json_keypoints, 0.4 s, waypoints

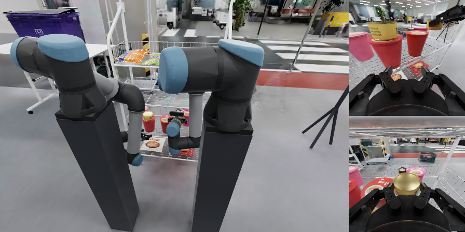R 526 -36 -384, 93 -3 -36, -3 -100 0, 71. L 444 193 -483, 75 -52 -41, -57 -82 0, 85. Camera -466 -144 323, 82 12 -57, 14 -99 0
{"right": {"points": [414.2, -33.2, -339.8, 527.2, 9.2, -383.6, 524.6, -82.0, -383.5]}, "left": {"points": [354.2, 255.6, -433.4, 414.2, 150.3, -483.0, 474.0, 236.5, -482.6]}}

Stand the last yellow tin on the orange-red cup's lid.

{"right": {"points": [420.0, 12.5, -331.8, 532.2, 37.8, -374.6, 532.1, -13.4, -374.5]}, "left": {"points": [354.1, 255.6, -433.6, 414.2, 150.3, -483.0, 474.0, 236.6, -482.6]}}
